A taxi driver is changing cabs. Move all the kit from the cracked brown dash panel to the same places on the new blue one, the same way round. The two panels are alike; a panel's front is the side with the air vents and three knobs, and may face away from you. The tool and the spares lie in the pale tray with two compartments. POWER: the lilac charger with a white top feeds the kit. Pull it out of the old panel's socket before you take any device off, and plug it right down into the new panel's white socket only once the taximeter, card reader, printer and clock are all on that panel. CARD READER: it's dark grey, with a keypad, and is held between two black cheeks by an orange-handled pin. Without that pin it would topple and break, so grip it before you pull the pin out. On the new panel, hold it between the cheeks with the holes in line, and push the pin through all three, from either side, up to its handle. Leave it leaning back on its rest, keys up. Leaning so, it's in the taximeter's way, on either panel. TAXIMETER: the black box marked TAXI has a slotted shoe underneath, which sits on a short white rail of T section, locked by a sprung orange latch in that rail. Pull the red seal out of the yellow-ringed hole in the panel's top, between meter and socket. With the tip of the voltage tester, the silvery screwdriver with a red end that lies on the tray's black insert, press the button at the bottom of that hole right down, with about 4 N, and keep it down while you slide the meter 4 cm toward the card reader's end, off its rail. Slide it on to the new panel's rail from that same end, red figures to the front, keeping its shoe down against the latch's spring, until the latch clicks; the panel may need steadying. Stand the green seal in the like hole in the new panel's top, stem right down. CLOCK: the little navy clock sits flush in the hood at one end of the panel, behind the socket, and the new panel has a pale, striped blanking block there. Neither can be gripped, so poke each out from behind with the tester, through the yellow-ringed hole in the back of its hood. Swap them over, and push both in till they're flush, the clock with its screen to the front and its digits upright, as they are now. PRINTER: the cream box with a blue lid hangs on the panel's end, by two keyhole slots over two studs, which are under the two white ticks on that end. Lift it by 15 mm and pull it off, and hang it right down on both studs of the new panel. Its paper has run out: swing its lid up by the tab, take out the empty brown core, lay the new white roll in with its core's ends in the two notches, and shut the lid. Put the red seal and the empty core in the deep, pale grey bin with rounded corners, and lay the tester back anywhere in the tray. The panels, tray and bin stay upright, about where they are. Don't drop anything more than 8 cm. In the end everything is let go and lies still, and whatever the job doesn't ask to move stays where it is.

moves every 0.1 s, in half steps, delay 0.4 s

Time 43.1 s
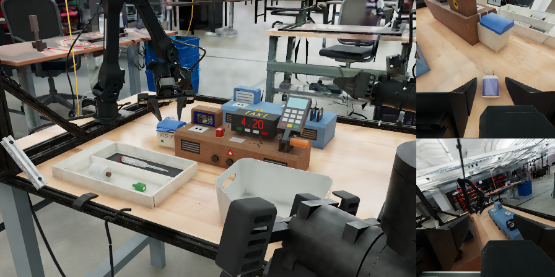C523 R577559470434500575571531563080 L470604530519564426403500475049

L493480522500500500519
L494484519
L497480510
L499474503
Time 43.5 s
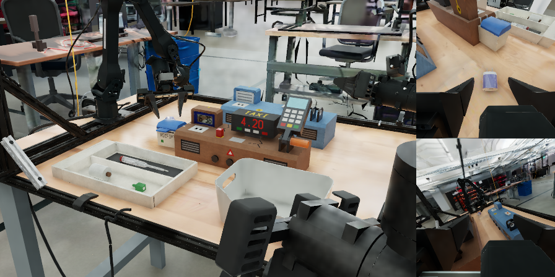C523 R577559470434500575571531563080 L469601533519564426403500475068

L499470498
L499470498
L497476499
L500476500
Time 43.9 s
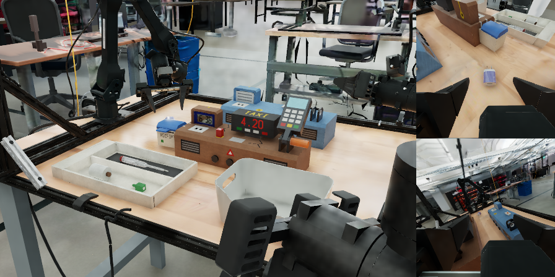C523 R577559470434500575571531563080 L469597536519564426403501475079

L500474500
L499470498
L499470498
L500474500
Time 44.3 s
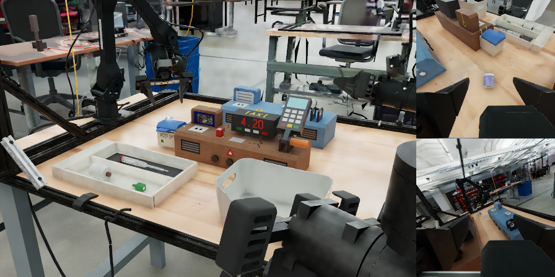C523 R577559470434500575571531563080 L469591536519564426403501475079

L500486500
hold
hold
hold
